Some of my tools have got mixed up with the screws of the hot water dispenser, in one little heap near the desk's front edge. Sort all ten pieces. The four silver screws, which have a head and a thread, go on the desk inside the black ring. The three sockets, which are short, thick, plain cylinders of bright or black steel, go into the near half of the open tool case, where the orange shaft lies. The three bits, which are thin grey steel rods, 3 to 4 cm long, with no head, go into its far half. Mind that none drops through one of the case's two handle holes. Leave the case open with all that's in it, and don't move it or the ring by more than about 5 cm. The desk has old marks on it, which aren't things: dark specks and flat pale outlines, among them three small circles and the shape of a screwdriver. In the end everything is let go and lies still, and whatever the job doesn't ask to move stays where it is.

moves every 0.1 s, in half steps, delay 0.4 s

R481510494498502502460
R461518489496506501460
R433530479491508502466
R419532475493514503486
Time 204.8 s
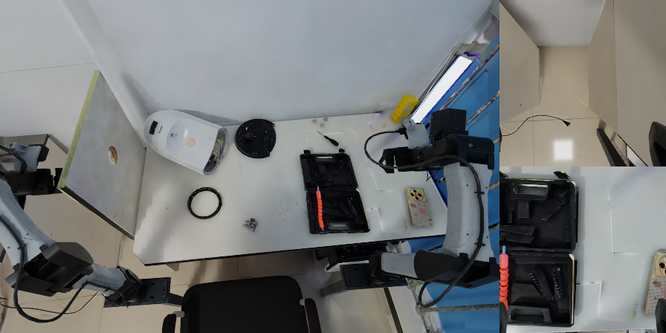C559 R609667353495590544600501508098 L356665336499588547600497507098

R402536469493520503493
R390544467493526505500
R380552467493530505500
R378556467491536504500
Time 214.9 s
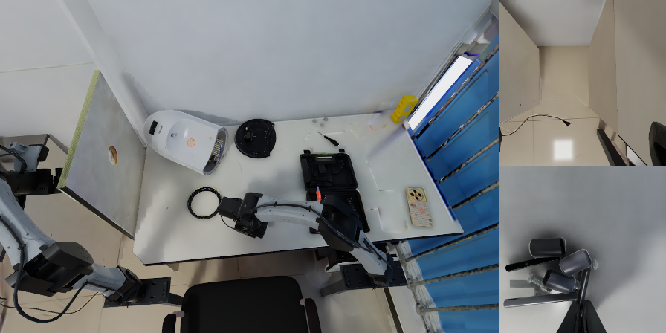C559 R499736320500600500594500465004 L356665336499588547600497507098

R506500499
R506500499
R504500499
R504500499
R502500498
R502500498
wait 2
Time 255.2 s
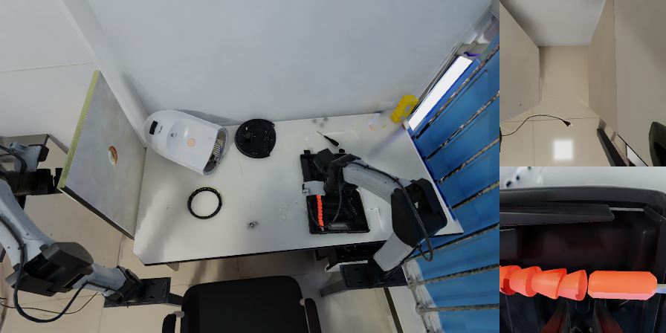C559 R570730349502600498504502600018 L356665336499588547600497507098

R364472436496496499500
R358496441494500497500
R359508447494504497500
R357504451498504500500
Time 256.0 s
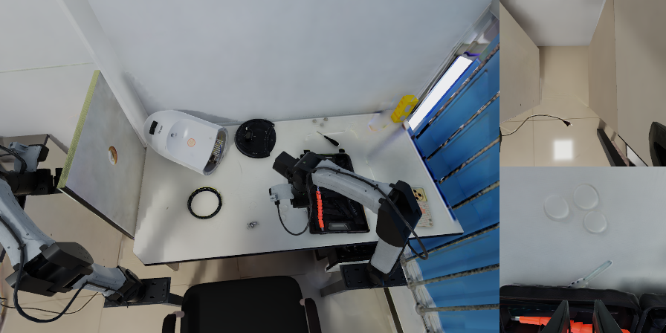C559 R534716339502600500488501599018 L356665336499588547600497507098

R413526463496502497500
R448542472496500497500
R469552482498500498500
R486548489498498500500
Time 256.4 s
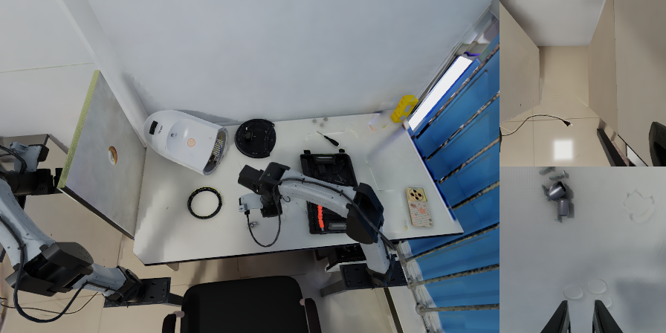C559 R510718333500600501484499599018 L356665336499588547600497507098

R489546494
R489532496
R489520496
R487508495
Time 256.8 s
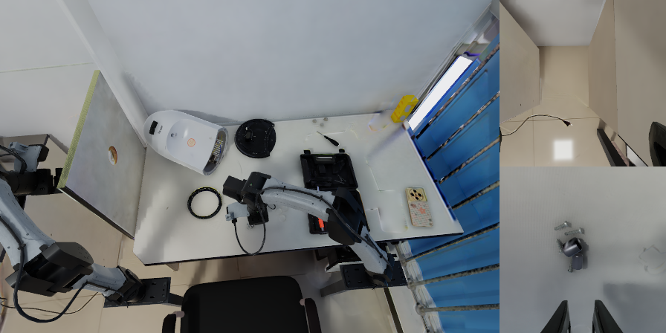C559 R504725330503600499482501598018 L356665336499588547600497507098

R491504494
R493504495
R495504493
R495506493
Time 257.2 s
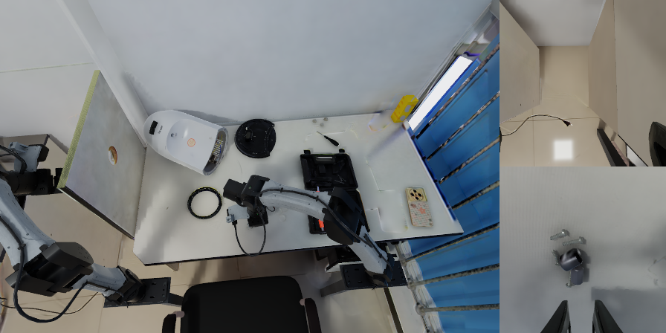C559 R504729330503600500482501598018 L356665336499588547600497507098

R495504493
R497504493
R499504496
hold
hold
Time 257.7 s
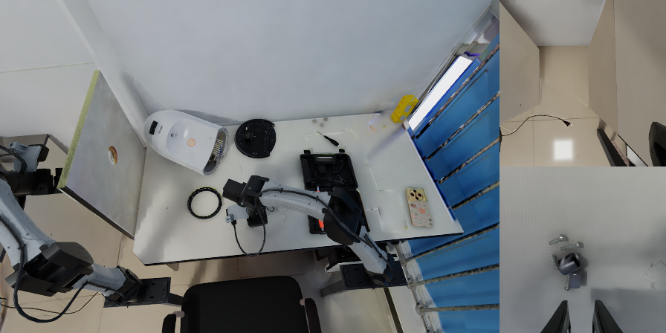C559 R503729330502600500482500598018 L356665336499588547600497507098

hold
R500508500500500500506
R500514498500498500506
R500520498
R498516498
R496516499
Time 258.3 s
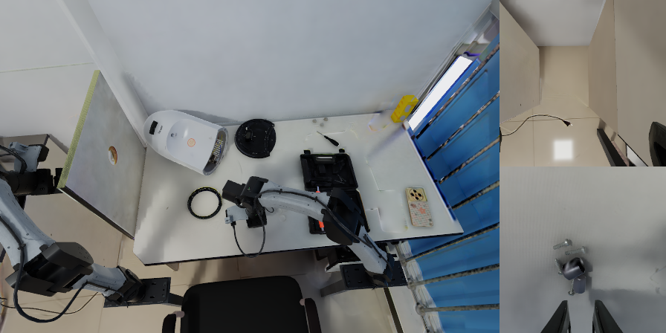C559 R503730329502600499482501598020 L356665336499588547600497507098

R496516501
R496516501
R496512501
R496506501
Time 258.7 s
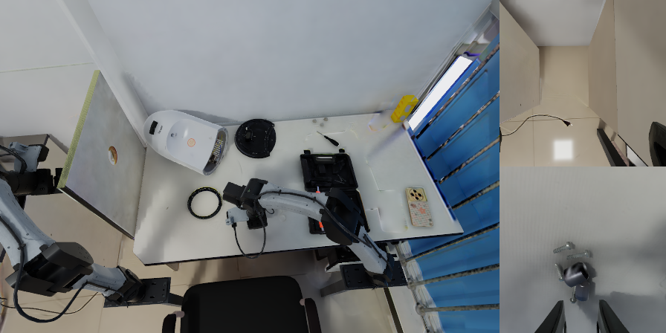C559 R503732329502600499482502598023 L356665336499588547600497507098

hold
hold
hold
hold
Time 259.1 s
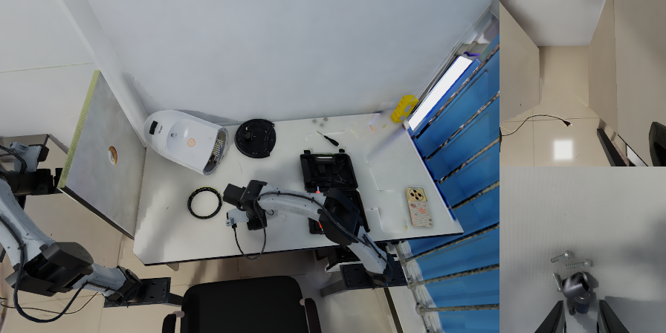C559 R503735329502600499482501598023 L356665336499588547600497507098

R500498500500500500495
R500498500500500500495
R500498500500500500495
R500498500500500500495
R500498500500500500495
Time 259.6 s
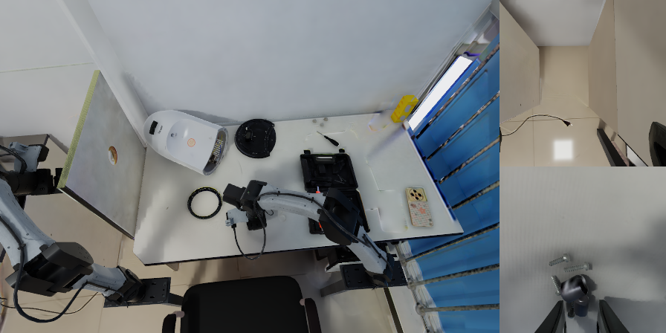C559 R503735329502600499482501598021 L356665336499588547600497507098

R500498500500500500495
R500498500500500500495
R500500500500500500495
R498498502502500500495
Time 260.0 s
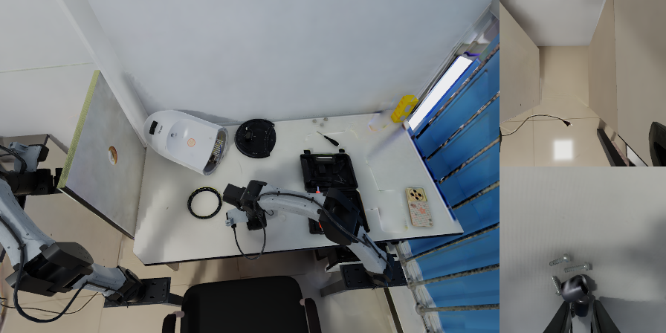C559 R503735329502600499482501598015 L356665336499588547600497507098

R498498502502500500495
R500498502502500500495
R500498502500500500495
R500498502500500500495
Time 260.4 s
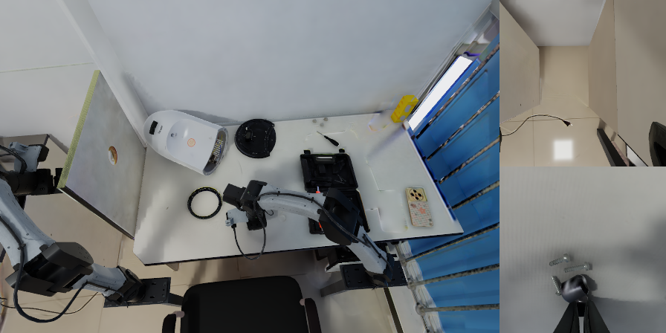C559 R503735329502600499482501598006 L356665336499588547600497507098

R500498502500500500508
R500486502
R500474502
R500474502
R502480502
R504488501
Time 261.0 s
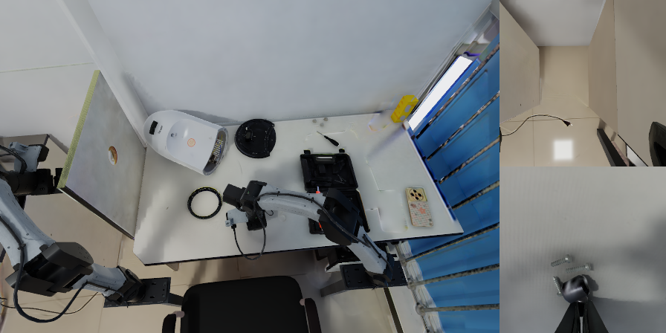C559 R503735329502600499482501598006 L356665336499588547600497507098

R504490499
R502490500
R500492502
R500494502
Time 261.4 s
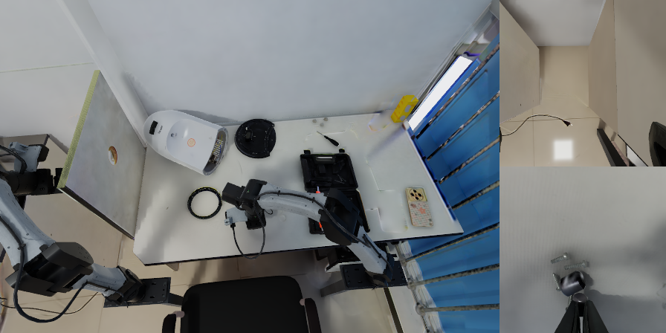C559 R502733329501600499482501598006 L356665336499588547600497507098

R500496502
hold
hold
hold
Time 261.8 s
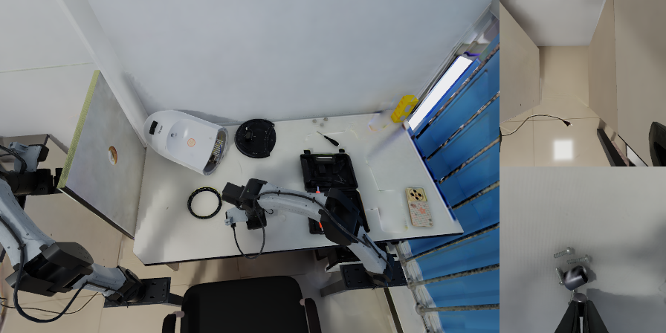C559 R502732329502600499482501598006 L356665336499588547600497507098

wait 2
R500474500
R500450500
R506414501
R514388503
R569402511500502498500
R621420519
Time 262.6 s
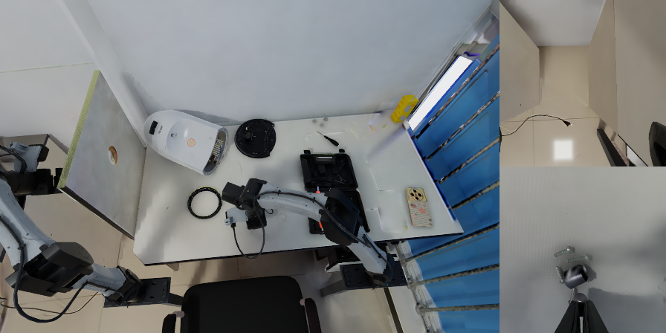C559 R502731329502600499482502598006 L356665336499588547600497507098

R667450531
R675470543
R664490545502500502500
R654498545503496505500
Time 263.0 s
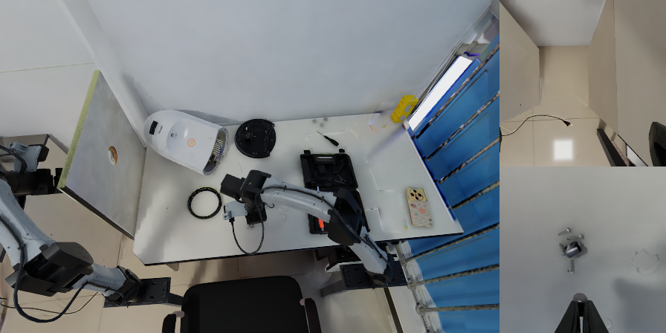C559 R508717330501600499482501598006 L356665336499588547600497507098

R648500546505494505500
R648498548505492505500
R641506543505492505500
R635516540506490503500
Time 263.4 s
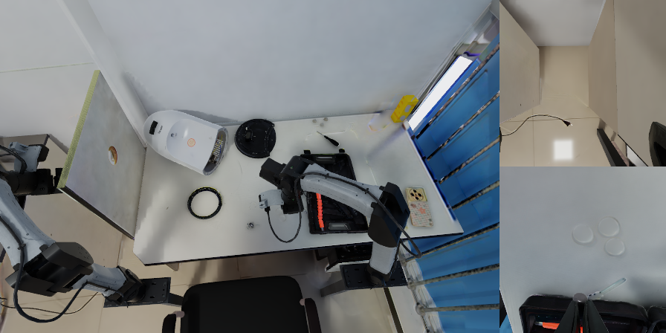C559 R538713336504600497488504599006 L356665336499588547600497507098

R599546527504488503500
R563572520504488501500
R528582513504488501500
R506580513506490503500
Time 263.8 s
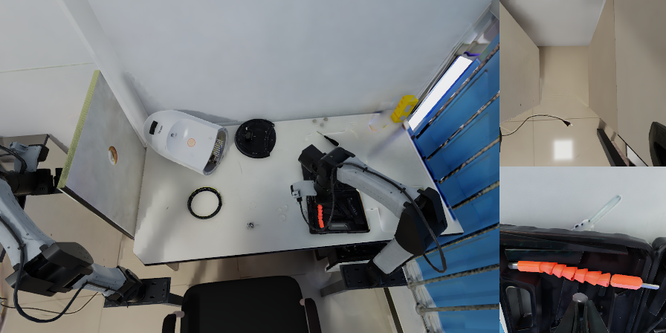C559 R561713343502600497491503600006 L356665336499588547600497507098

R497564516506494503500
R499556516
R500538512
R501524506
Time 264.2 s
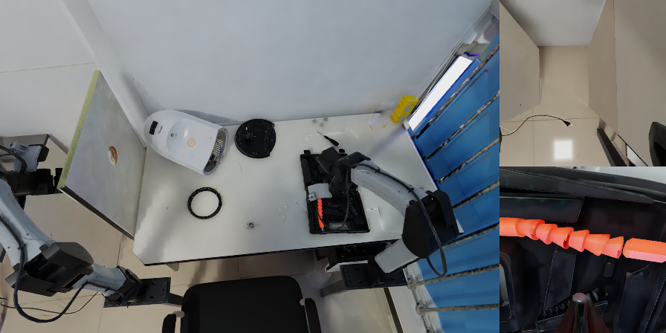C559 R572722344502600496488504599006 L356665336499588547600497507098

R504518503
R505516497
R507516495
R507516493
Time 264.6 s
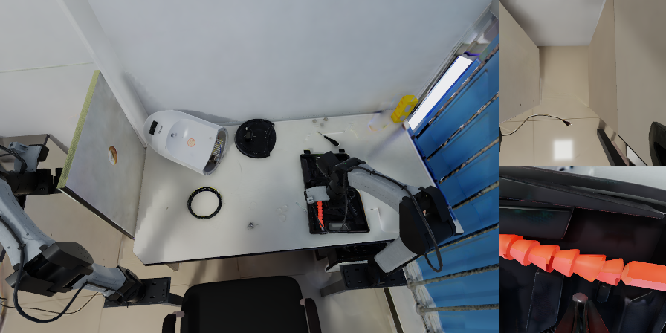C559 R571728346500600500486500599006 L356665336499588547600497507098

R507514495
R505510497
R502504500
hold
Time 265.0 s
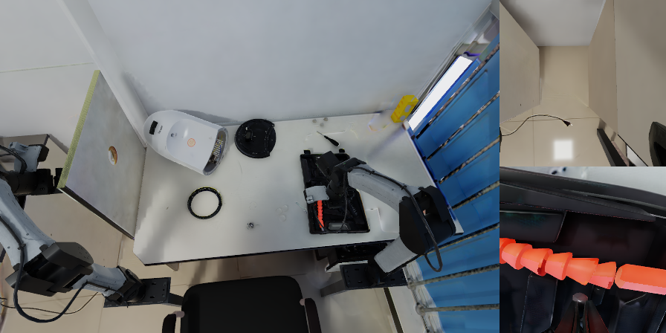C559 R571729346500600500486500599006 L356665336499588547600497507098

hold
hold
R500500500500500500514
R500500500500500500511
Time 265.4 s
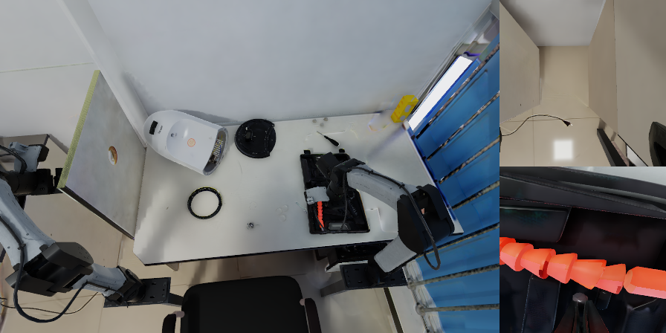C559 R572730345501600499486502599006 L356665336499588547600497507098

R500478500500500500506
R500456500
R494424499
R490396500502502500500
R452398485504504501500
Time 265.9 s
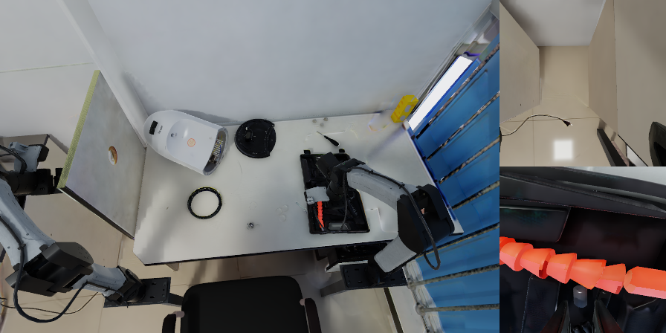C559 R572730345501600498486502599018 L356665336499588547600497507098

R417412464
R380448447498508500500
R366476444496512497500
R361498449494518497500
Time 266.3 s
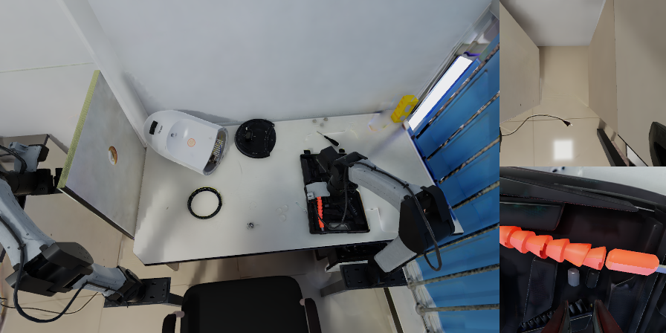C559 R570722347500600499486501599017 L356665336499588547600497507098

R358506453496520497500
R356502457498522500500
R353496458500522500500
R361498460500522500500
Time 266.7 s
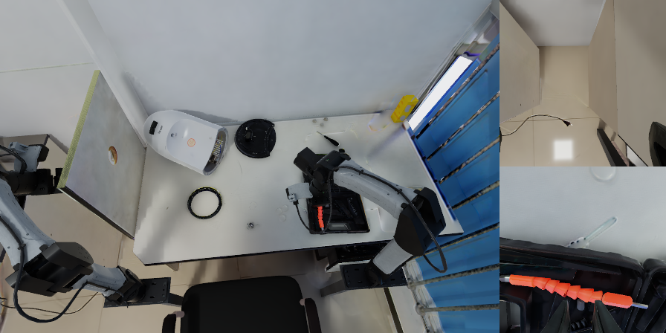C559 R547715340501600500482501598017 L356665336499588547600497507098

R372500458500520500500
R396514460498518498500
R413524465498518498500
R446540476498516498500
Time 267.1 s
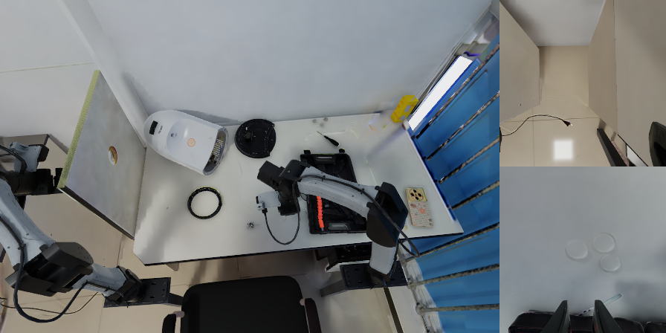C559 R522717334501600500486500599017 L356665336499588547600497507098

R469550482498514498500
R483546491500512500500
R487544493502510502500
R487530493502508502500
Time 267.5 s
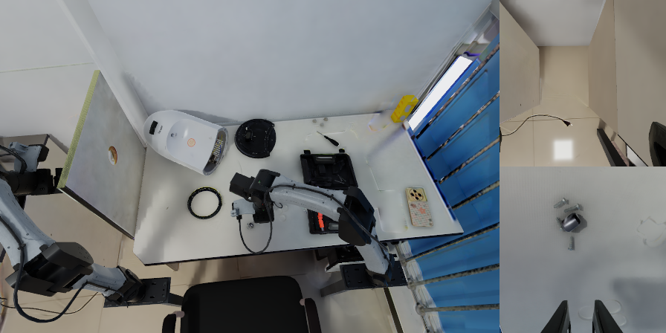C559 R507722329501600500491501600017 L356665336499588547600497507098

R487516493502506502500
R487506495
R489504494
R491504492
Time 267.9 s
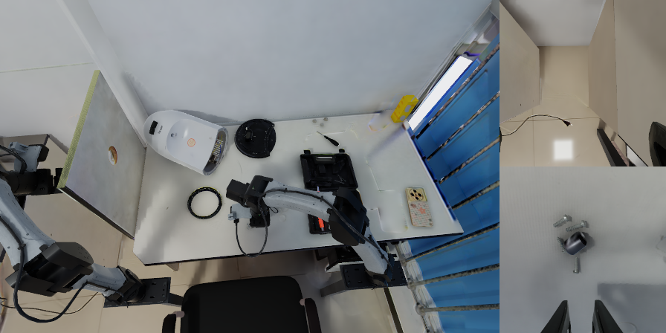C559 R507728329503600499495502600017 L356665336499588547600497507098

R491502492
R493502493
R495502495
hold
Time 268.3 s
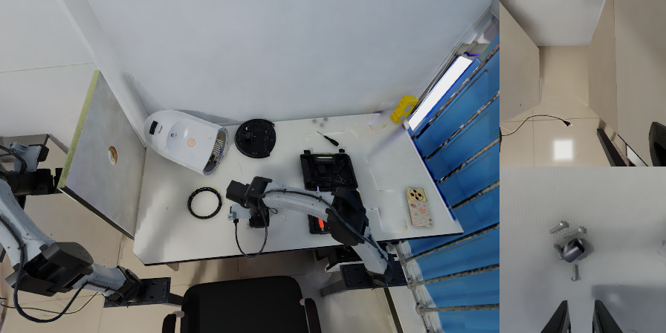C559 R506729329502600499497501600017 L356665336499588547600497507098

hold
hold
hold
R500498502
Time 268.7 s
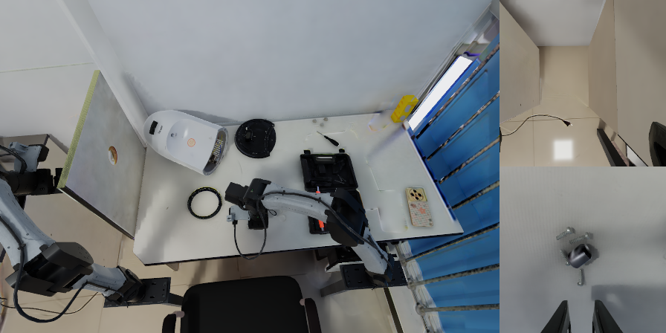C559 R505729328502600499498501600017 L356665336499588547600497507098

R500498502
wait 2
R500508502
R498518500
R500518500
R502524498
R505528497
R507530497
R507528497
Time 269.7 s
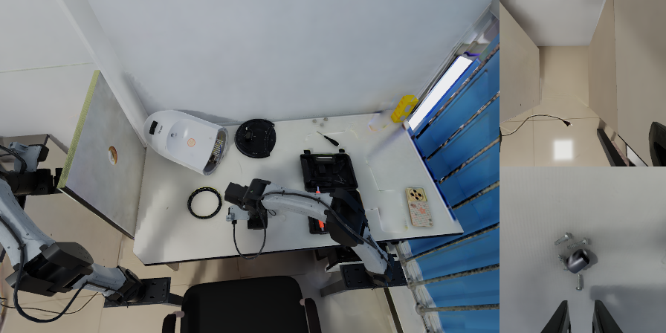C559 R504730328501600500498500600017 L356665336499588547600497507098

R505526497
R505526497
R505522497
R507518497
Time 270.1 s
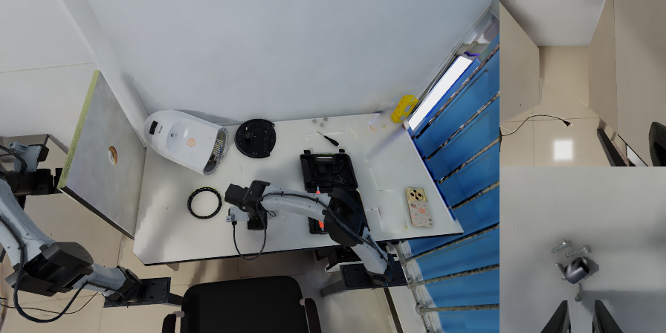C559 R504733328501600500498500600017 L356665336499588547600497507098

R505512497
R507510497
R507510495
R507510495
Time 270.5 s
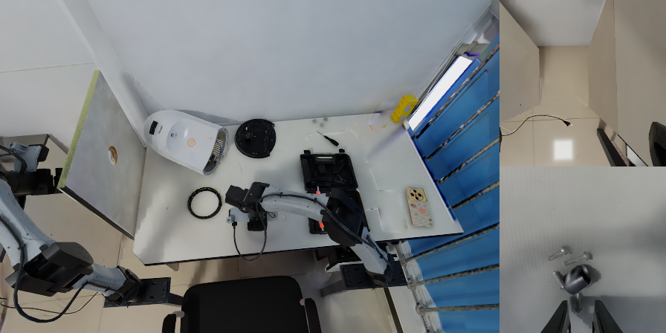C559 R504735328501600500498500600017 L356665336499588547600497507098

R507508495
R505506497
R502504498
hold
hold
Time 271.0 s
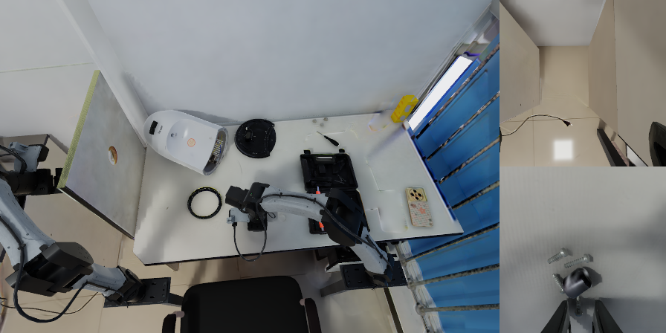C559 R505736328501600500498500600017 L356665336499588547600497507098

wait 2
R500498500500498500495
R500498500500500500495
R500498500500500500495
R500498500500500500495
R500498500500500500495
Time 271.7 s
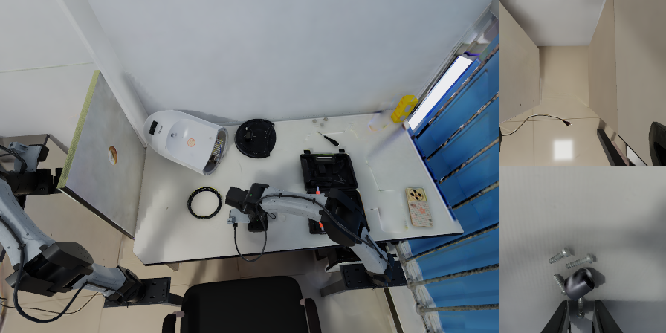C559 R505736328502600499498501600015 L356665336499588547600497507098

R500498500500500500495
R500498500500500500495
hold
hold
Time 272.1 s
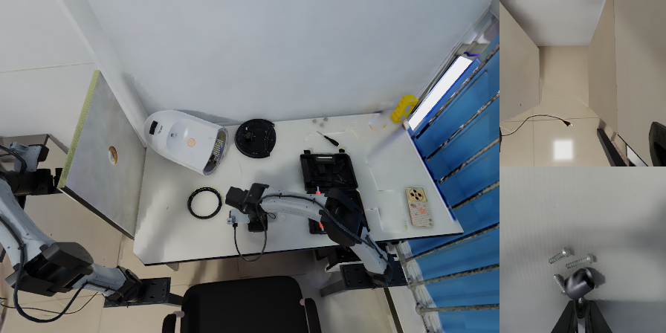C559 R505736328502600499498501600007 L356665336499588547600497507098

R498476502
R498454502500500502508
R493420503501504504500
R491394504502510509500
R456396518508518520500
R425404533512522533500
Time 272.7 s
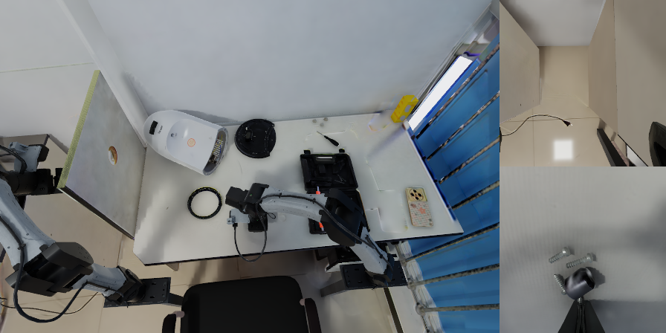C559 R505735328502600499498501600003 L356665336499588547600497507098

R387428548516526546500
R367462558516528554500
R352496564514530558500
R343506568513530561500
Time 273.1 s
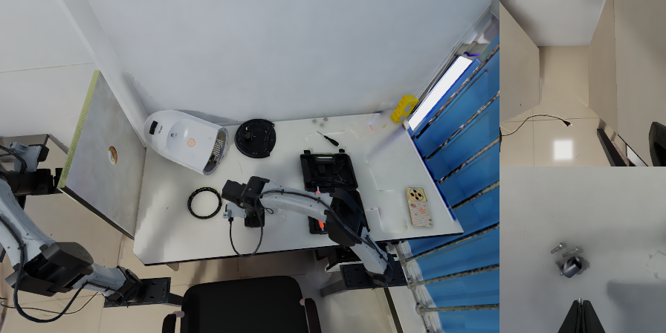C559 R500725330497600502502498600003 L356665336499588547600497507098

R341498568512530565500
R341482568514530568500
R363492558509528563500
R383508549506526554500
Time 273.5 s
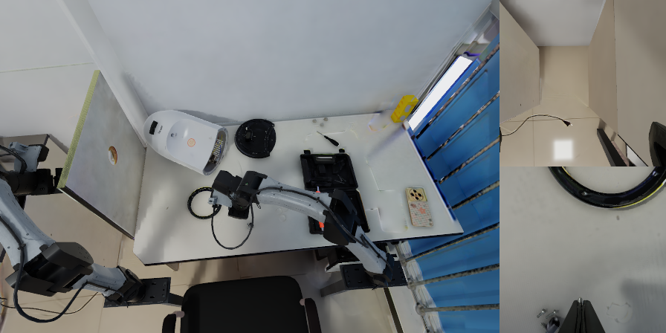C559 R483721337475596511516492598003 L356665336499588547600497507098

R420524534500522543500
R447534525498520534500
R464526516499514526500
R469516514502510523500
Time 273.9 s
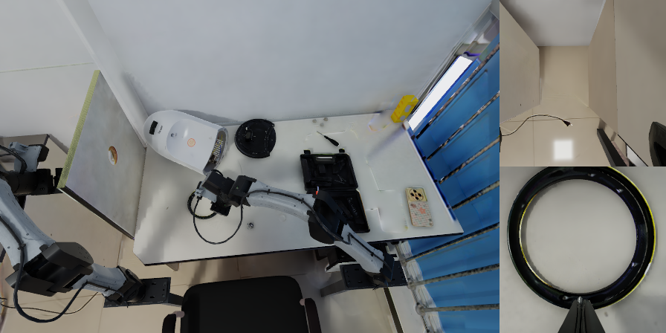C559 R462727346453586521532494594003 L356665336499588547600497507098

R471498513503506519500
R473488511503504517500
R478486510504502513500
R482488509504500511500
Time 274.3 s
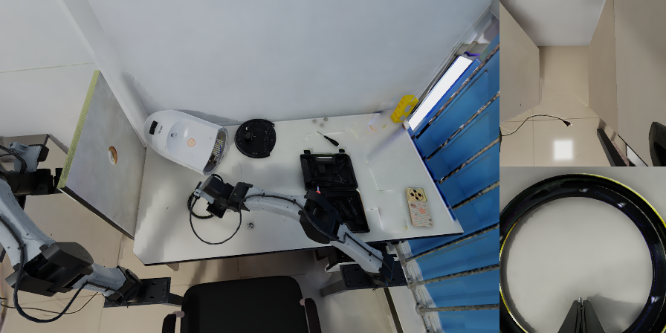C559 R459735347449583523539499592003 L356665336499588547600497507098

R484490507502500511500
R484492507502500509500
R489494506503500507500
R491496504
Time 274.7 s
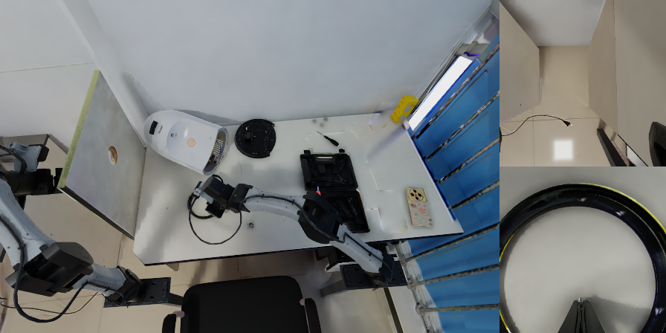C559 R458735348446581524541500591003 L356665336499588547600497507098

R495498503
hold
hold
hold
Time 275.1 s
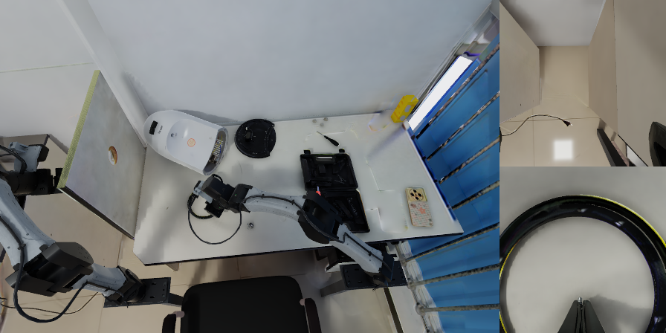C559 R456734349444579525541500591003 L356665336499588547600497507098

hold
R502502500498500500521
R502500500498500500521
R502478500498500500512
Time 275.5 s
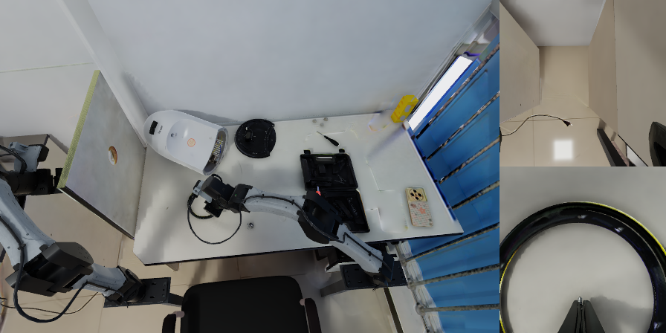C559 R455734349443578526541500591003 L356665336499588547600497507098

R500456500
R509424496494506497500
R516394493489510494500
R560404473479516480500
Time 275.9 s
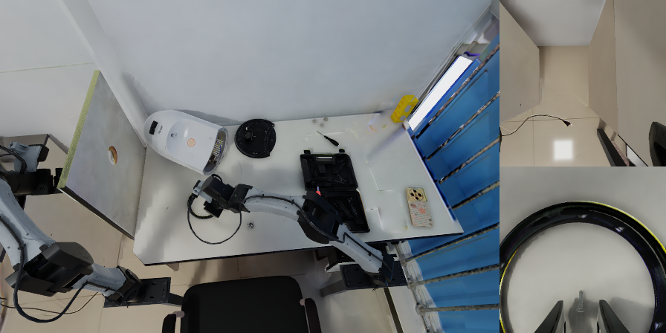C559 R455734349443578525541500591023 L356665336499588547600497507098

R605426451472518464500
R652466429461522446500
R672470418459524437500
R670464416461528438500
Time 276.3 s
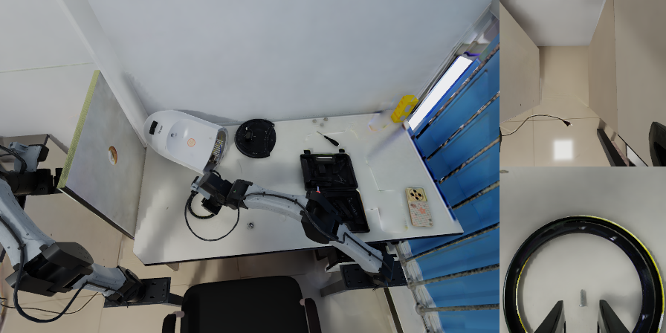C559 R455723349444579525544503590023 L356665336499588547600497507098

R668464416465530438500
R653476421470530445500
R640486429476530453500
R606502447482528466500
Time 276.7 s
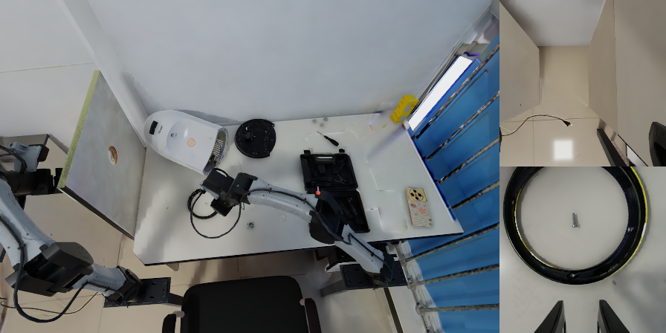C559 R475723340470595513555506583023 L356665336499588547600497507098

R572514465490528478500
R538512481496526489500
R518504489499524496500
R505484495502516502500
